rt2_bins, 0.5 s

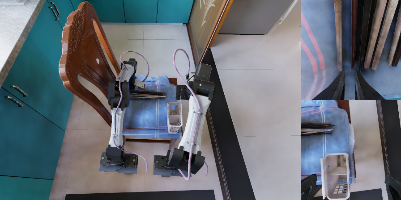R 282 -201 311, 46 -1 -89, -3 -100 0, 90. L 484 140 31, 0 9 -100, -100 3 1, 12. Camera -140 -36 970, 50 3 -87, 6 -100 0

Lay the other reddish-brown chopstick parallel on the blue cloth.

0 128 128 128 128 128 128 0 127 127 119 128 128 128 222
